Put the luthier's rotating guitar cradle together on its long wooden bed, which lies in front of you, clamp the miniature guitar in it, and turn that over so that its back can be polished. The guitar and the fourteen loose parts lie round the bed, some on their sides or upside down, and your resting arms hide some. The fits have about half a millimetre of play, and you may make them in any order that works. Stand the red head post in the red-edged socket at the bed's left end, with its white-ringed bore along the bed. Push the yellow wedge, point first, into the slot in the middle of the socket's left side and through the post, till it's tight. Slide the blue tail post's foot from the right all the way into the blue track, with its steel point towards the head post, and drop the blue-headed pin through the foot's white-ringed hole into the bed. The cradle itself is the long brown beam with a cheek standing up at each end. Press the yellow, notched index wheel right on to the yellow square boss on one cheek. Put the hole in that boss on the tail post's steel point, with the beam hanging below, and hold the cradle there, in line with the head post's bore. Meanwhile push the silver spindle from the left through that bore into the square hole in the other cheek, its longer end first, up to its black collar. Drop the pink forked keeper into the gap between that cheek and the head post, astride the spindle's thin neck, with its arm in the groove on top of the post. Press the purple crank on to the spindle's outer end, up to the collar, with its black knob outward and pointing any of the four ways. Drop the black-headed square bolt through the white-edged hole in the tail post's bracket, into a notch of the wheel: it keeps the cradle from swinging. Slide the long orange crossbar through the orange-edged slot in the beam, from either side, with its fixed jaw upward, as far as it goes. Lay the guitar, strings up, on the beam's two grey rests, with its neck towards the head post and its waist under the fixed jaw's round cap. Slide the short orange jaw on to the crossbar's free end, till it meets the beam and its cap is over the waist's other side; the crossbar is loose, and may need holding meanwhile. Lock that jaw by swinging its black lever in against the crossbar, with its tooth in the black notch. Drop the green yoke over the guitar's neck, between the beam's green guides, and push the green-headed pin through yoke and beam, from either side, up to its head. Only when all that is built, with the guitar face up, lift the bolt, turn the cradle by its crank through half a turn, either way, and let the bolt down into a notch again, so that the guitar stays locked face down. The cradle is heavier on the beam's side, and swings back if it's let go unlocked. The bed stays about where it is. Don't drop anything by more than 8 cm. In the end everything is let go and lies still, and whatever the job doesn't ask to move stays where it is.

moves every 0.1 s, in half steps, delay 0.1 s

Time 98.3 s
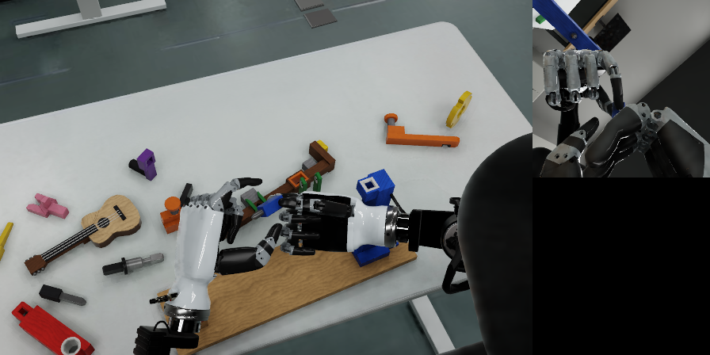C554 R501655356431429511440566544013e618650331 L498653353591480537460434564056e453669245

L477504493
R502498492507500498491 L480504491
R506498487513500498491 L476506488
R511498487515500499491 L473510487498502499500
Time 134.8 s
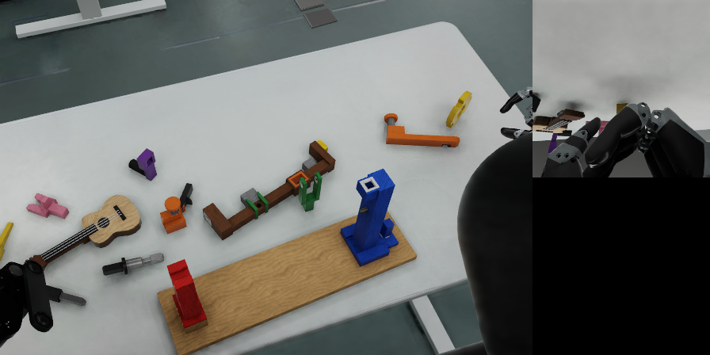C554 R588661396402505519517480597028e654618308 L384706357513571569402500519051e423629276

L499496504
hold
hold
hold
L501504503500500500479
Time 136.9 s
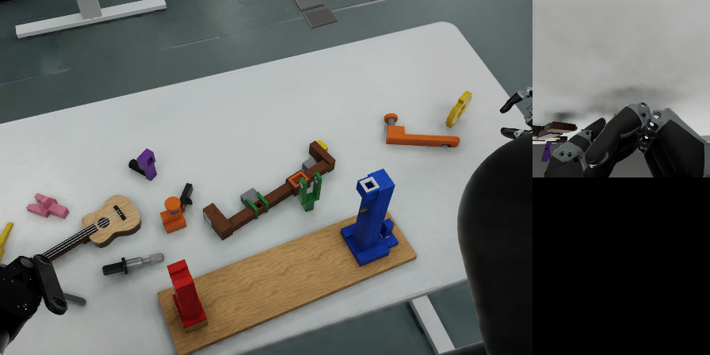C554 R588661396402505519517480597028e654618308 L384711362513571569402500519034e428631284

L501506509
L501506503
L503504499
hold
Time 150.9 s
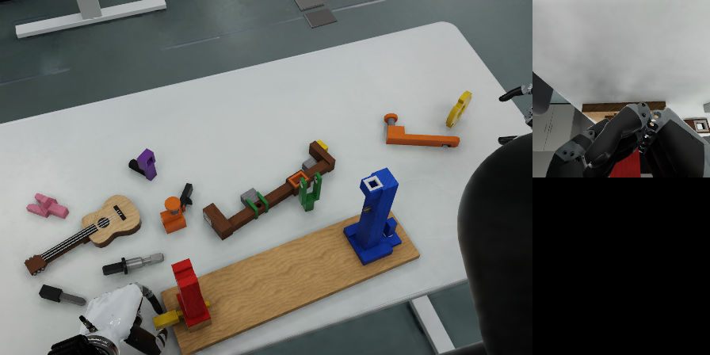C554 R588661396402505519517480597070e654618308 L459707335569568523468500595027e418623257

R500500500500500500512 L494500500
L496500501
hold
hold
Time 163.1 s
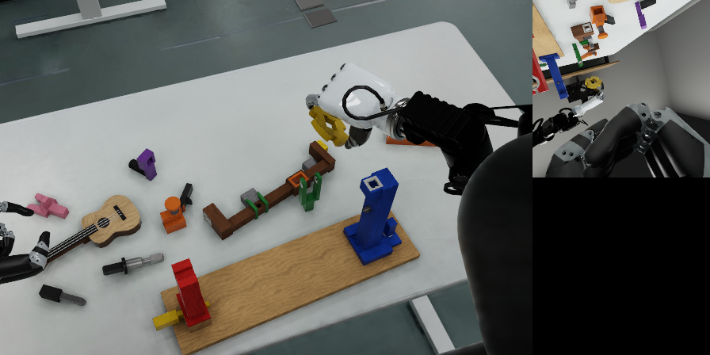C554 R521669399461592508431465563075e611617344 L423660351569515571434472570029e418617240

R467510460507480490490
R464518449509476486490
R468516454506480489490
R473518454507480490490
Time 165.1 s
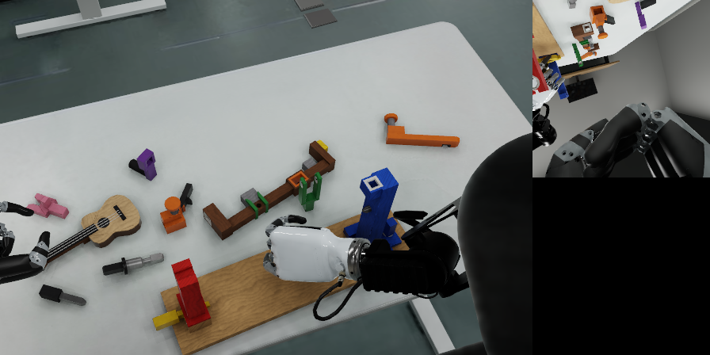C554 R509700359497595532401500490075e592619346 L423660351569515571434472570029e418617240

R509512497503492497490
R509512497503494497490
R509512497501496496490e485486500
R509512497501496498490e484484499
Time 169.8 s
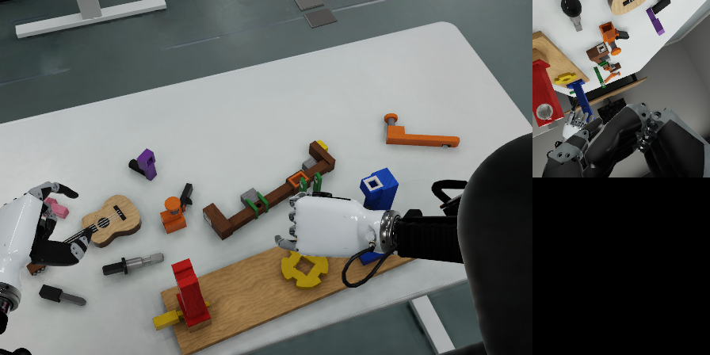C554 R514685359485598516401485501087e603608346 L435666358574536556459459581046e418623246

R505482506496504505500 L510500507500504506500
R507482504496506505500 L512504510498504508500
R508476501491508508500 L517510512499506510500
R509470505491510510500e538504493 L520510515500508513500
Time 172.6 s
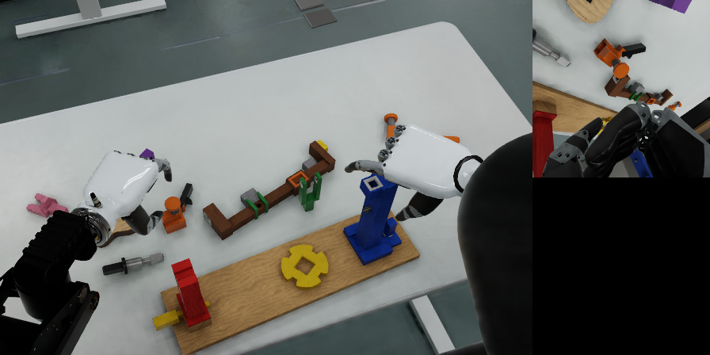C554 R536662365442581492428453551088e639610329 L460680374556579524522458588046e422630270

R531498516491510510500 L519508512498508512500
R529496515493508508500 L520508510499508510500
R529496515493508508500 L518510510499508510500
R521498513496506507500 L512506508499506508500
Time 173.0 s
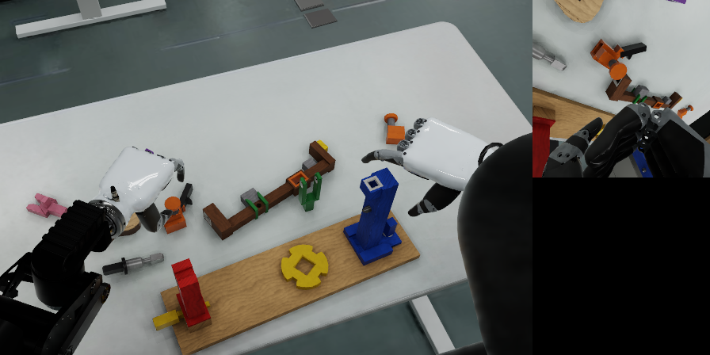C554 R541661367435576490434452558088e642609325 L463682376550584520530461587046e423630274

R521498513496506507500 L514506509499506508500
R522498516493506508500 L516510509499508510500
R526498519493508510500 L520510509500508513500
R526496519493508510500 L520510510500508513500
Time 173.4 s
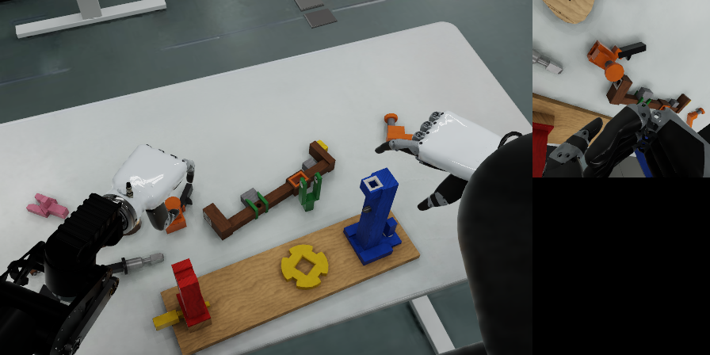C554 R546660370429570490441450563088e645609322 L466685378544588517538465585046e425631278

R527496519493506510500 L522510509499508510500
R520498515496504507500 L516506509499506508500
R520500517494506506500 L516506509499506508500
R522498517491506510500 L518510510501508511500
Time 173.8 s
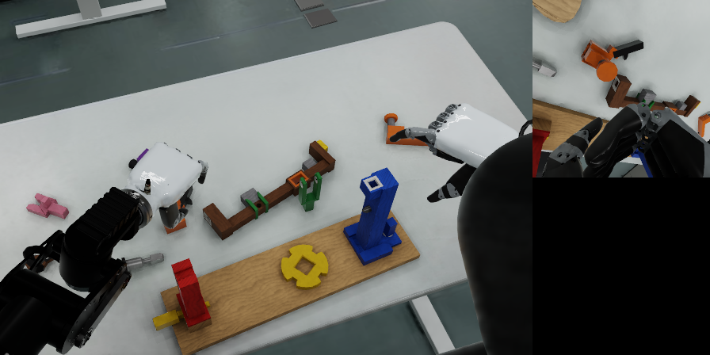C554 R550659373425565489446449567088e646609320 L469687379539591514544468584046e426631281

R524498522493508510500 L522512509500508513500
R524498522493508510500e510510488 L522512509500508513500
R523498520493506510500e510512488 L522510511500508513500
R526508519489508509500 L522512511500508513500
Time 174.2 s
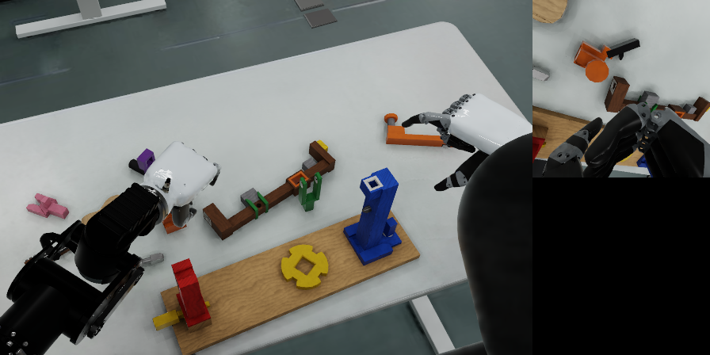C554 R554657377419558489453448572088e648609319 L473690380532594512551472581046e428631285

R525506521488508511500 L525512514500510513500
R523500520490508512500 L525512514500510515500
R524500522492508512500 L525510514500510515500
R518502516493506508500 L520506510501508511500
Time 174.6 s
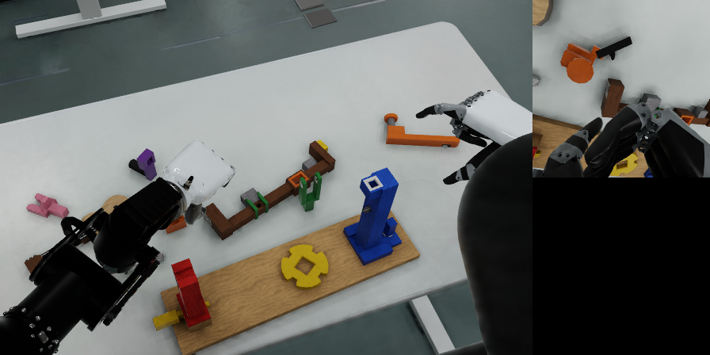C554 R559657382413548489463451579088e649610318 L478693383521597510560479577046e432631290

R518506516493508508500 L519506512501508511500
R520504517490508512500 L520510515500510515500
R522508517489508513500 L526510517500510515500
R522508517490508512500 L526510517500510515500
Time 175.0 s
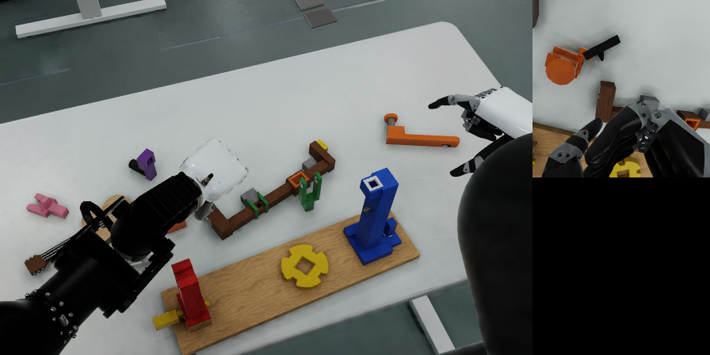C554 R563658385409542491470453583088e649611317 L481696385514599508565485574046e435631294

R513506511494506506500 L518506510501508509500
R514506509494506506500e504516493 L517502512501508509500e519482525
R519508512492508512500e507518492 L519508514500508513500e526478531
R528524511488512513500 L526498525501510515500
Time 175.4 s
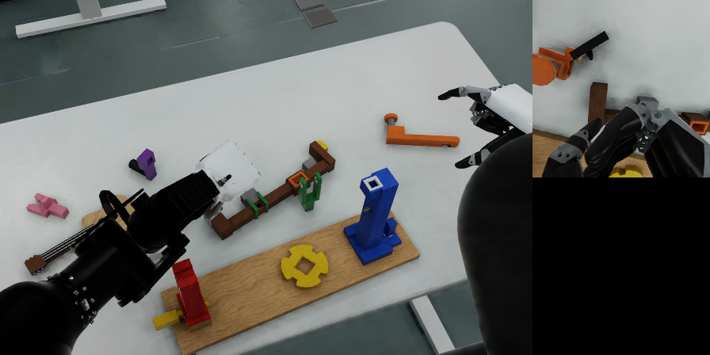C554 R567658388406533495479455587088e649613316 L484699387505600507571492570046e440629300

R525518512488512511500 L527502521501512515500
R515510507494506506500 L519502514501508509500
R515510507494506506500 L517504512499506508500
R520512509493510510500 L516508516498508514500
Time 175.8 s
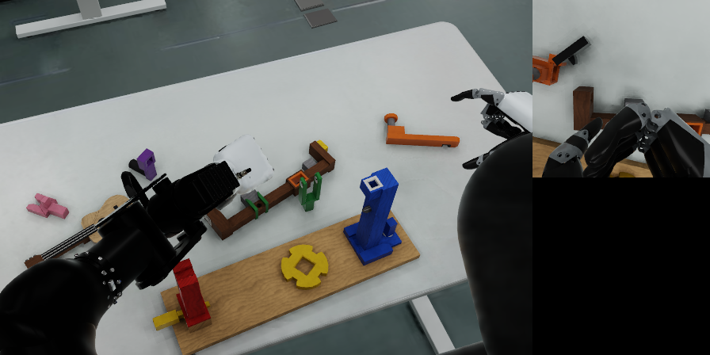C554 R571660390404527498487459590088e650615316 L488699390498600507575497566046e446628304

R524514510492510512500 L524508518498510514500e545482531
R524516510492510512500 L525508521500510515500e547482530
R517512505494508506500 L521496521503508511500
R515510505494506506500e506514489 L512496508
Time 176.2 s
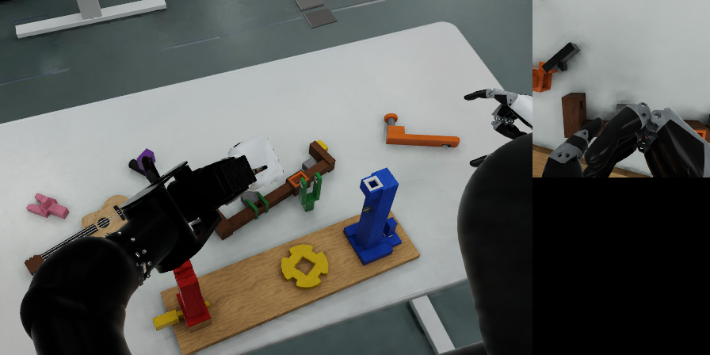C554 R576662392402519504497463593088e650616315 L491702393488599506579506561046e453626309

R519506506493508508500e506516487
R524518503489510509500
R520514502491508508500
R517510505494506506500
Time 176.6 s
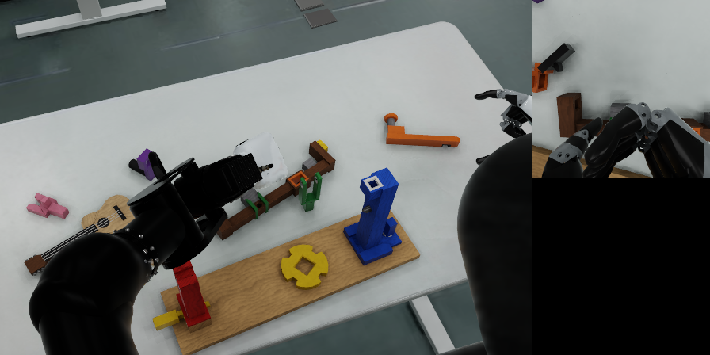C554 R579663393401513509505468594088e651618314 L492702394487599506579506560046e454625310

R515508505494506506500
R511502504494506505500
R510498501495504503500
R512496502495504503500 Le503490503
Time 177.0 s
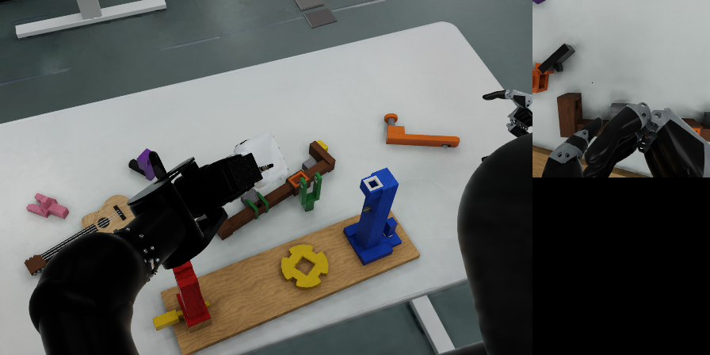C554 R582664394401510513510471595088e651618313 L492702394487599506579507560046e454625310

R511498504495502503500 Le505490504
R508498502495502503500 L505494504
R510496503497504503500e506504489
R508496501497502503500e506504487 L501504498
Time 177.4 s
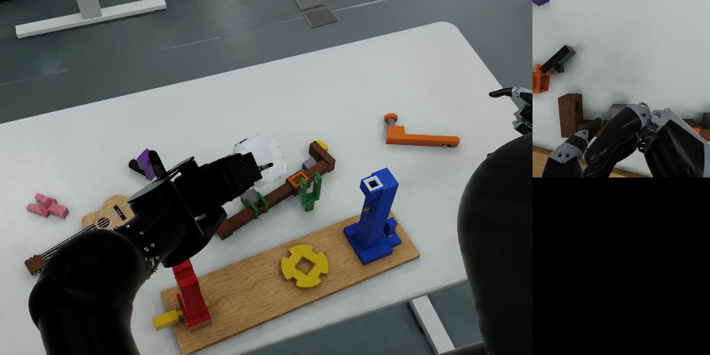C554 R584662395401508515513474596088e652617312 L492701394487599507579506560047e454624310

R511506497493502502500
R510502501493504502500
R508498502
R508498501497502503500
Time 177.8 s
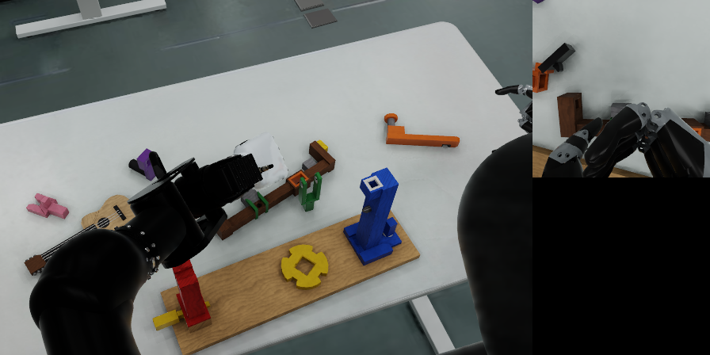C554 R586662396402507517515477596088e653617311 L492702393487599506579507560047e455624310

R508498501495502503500
R510498503496504501500
R508496502497504501500
R504496501
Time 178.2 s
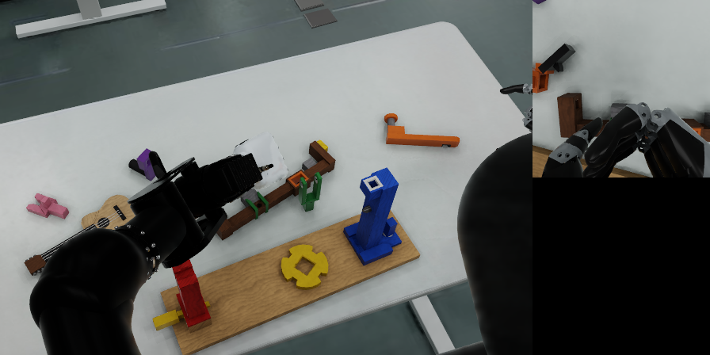C554 R588661396402506519518480596088e653616310 L492702394487599506579507560047e455624310

hold
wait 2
L500504500
L500508500
L498512499
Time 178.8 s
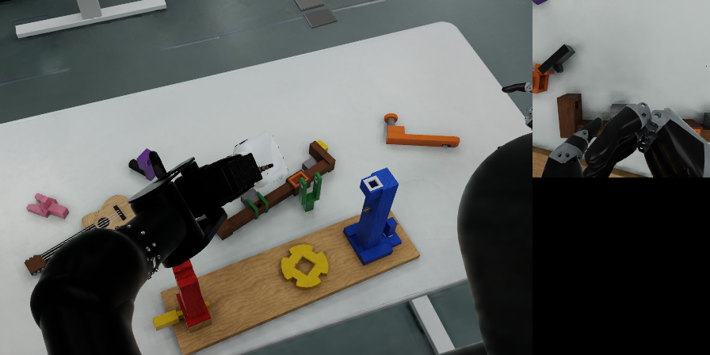C554 R588661396402505520518480596088e653616310 L492702394487599506579506560047e455624310

L498512499
L499512497
L501512498
L499512497
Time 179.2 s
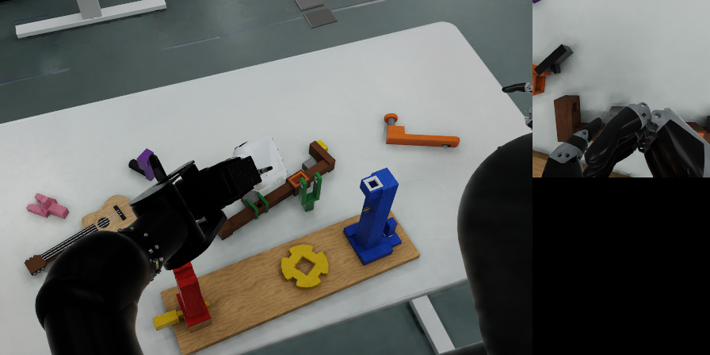C554 R588661396402505520518480596088e653616310 L491704394487599507579506561047e456626310

L499512497
L499514497
L499514497
L501514498
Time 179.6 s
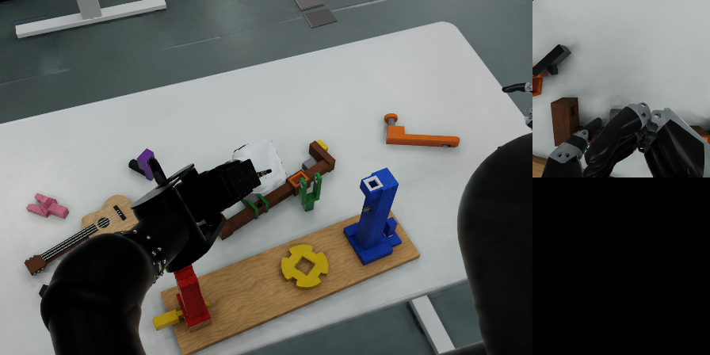C554 R588661396402505520518480596088e653616310 L491706394487599507579506561047e456627310

L501512498
L501512496
L499512497498502499500
L499512497
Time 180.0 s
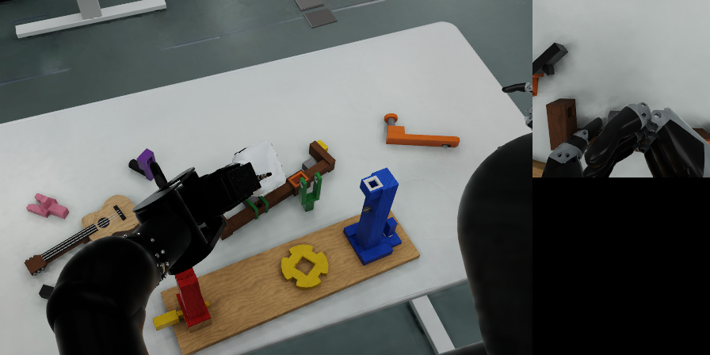C554 R588661396402505520518480596088e653616310 L491707394487599506580506560047e457628310

L499514497
L499514497
L499512497
L501508498
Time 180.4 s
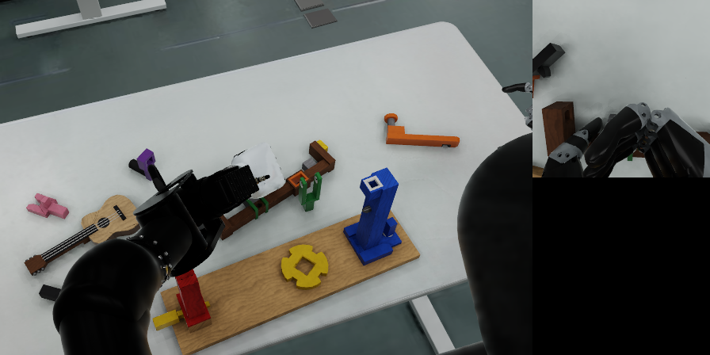C554 R588661396402505520518480596088e653616310 L491710394487599506580506560047e458630310

L501506498
L501504498
L499502496
L499502496
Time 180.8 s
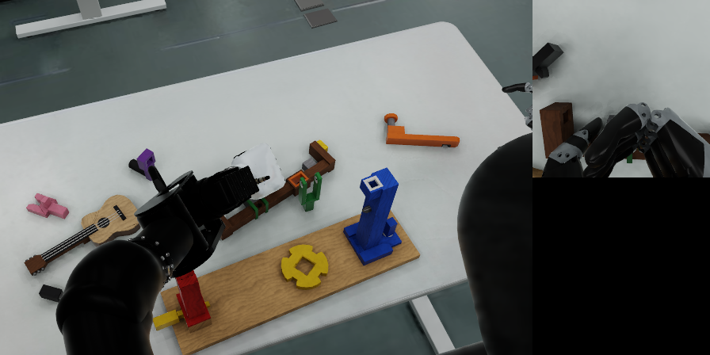C554 R588661396402505520518480596088e653616310 L491710394488599506580506560047e459630310

hold
hold
hold
hold
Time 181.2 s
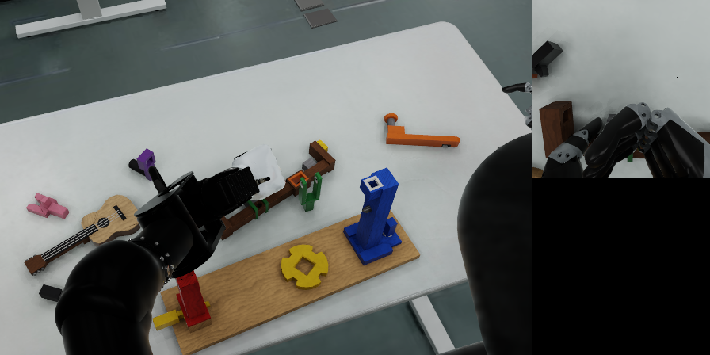C554 R588661396402505520518480596088e653616310 L491710394487599506580506560047e458630310

L500500500500500500460
L500500500500500500460
L500500500500500500476
L500500500500500500477
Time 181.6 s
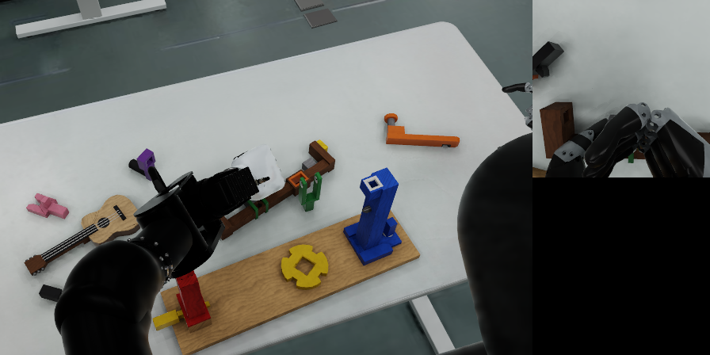C554 R588661396402505520518480596088e653616310 L491710394487599506580506560027e458630310

L500500500500500500477
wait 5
L503492497492488491490
L507484492484476484490
L503478490483474480490
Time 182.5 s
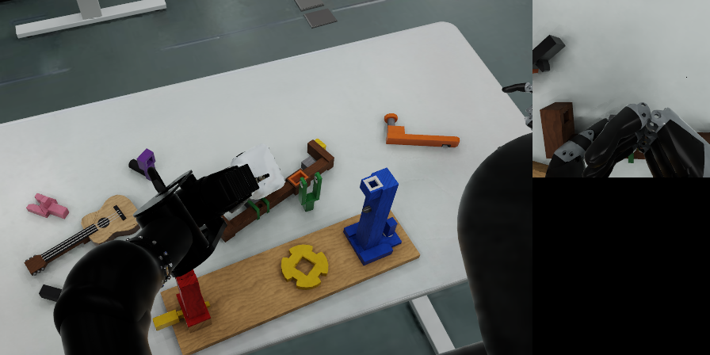C554 R588661396402505520518480596088e653616310 L491710393491600501576506565027e458630310

L499476489484476476490
L492478487484476476490
L490480486486476477490
L492480485486476477490
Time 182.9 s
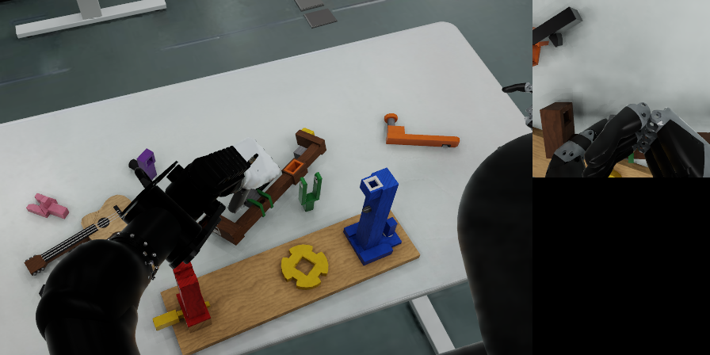C554 R588661396402505520518480596088e653616310 L491705390510599489564503577027e454628309

L493480483484476476490
L497478484484476476490
L498478487482476477490
L502478486482476477490
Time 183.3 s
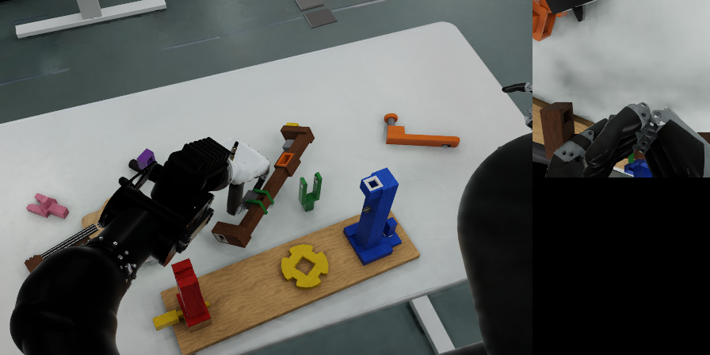C554 R588661396402505520518480596088e653616310 L491701386532592479548504588027e449628306

L506476487482476477490
L511476487482478477490
L512474487482478477490
L517472486479478479490
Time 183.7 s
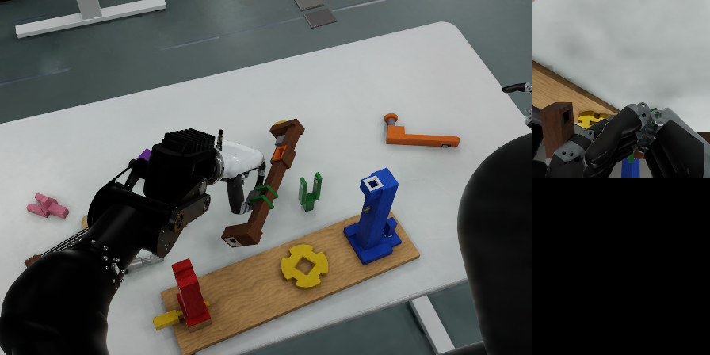C554 R588661396402505520518480596088e653616310 L493696383549583474535508593027e447628305

L518472489479478479490
L520472490481478479490
L519474487481478479490
L519474487479476479490
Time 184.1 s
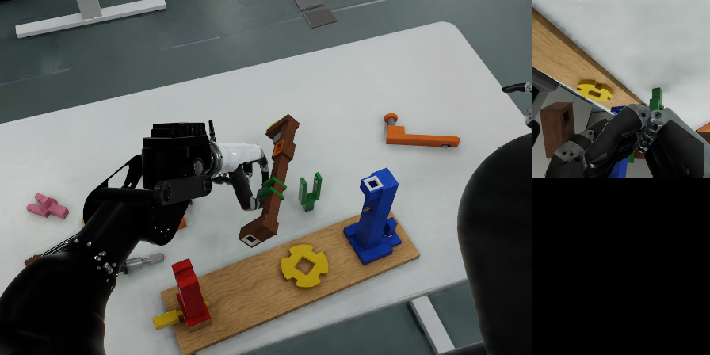C554 R588661396402505520518480596088e653616310 L498690380566570472521518596027e446628304

L516472488481476479490
L516472488483476480490
L515474486481474479490
L515474486481474479490
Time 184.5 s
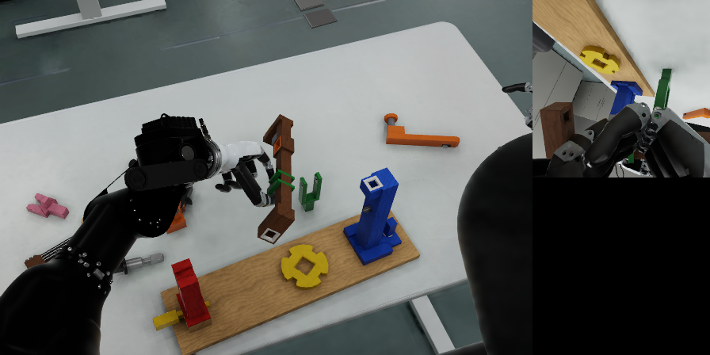C554 R588661396402505520518480596088e653616310 L502684377580555477507530595027e444630302

L514474488483474482490
L512472487483474482490
L511472485483474480490
L508474482485472481490e471478485
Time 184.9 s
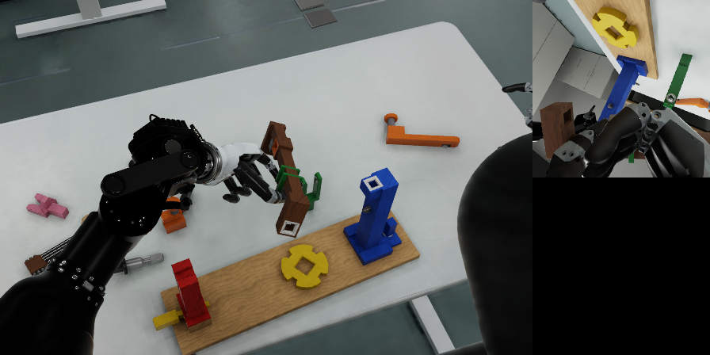C554 R588661396402505520518480596088e653616310 L505678375591540487494543590027e442631300

L507474479485472481490e465458485
L498462487486472483490
L498462487486472483490
L500468485485472482490
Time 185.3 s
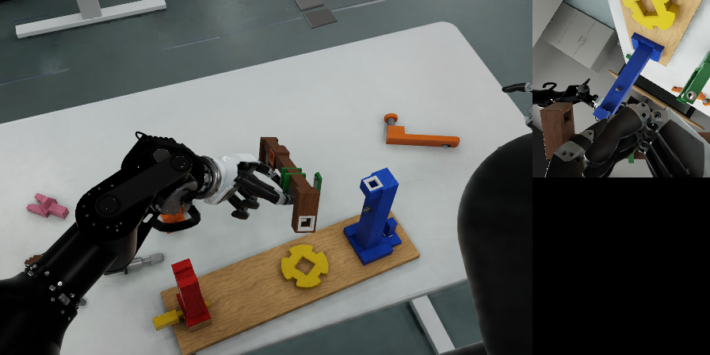C554 R588661396402505520518480596088e653616310 L508673370597525502484556581027e436626297

L500468485485474482490
L500470485485474482490
L500474485483474480490
L501478484481476479490
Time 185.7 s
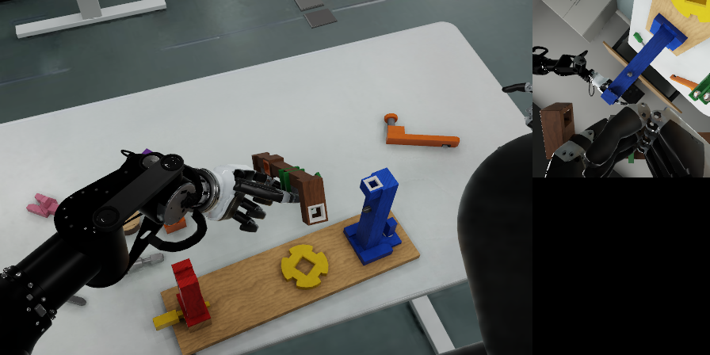C554 R588661396402505520518480596088e653616310 L509668366597512519478569569027e432620294

L501482484479476481490
L502486486479478481490e490478491
L503484490481478481490
L504480495481478481490
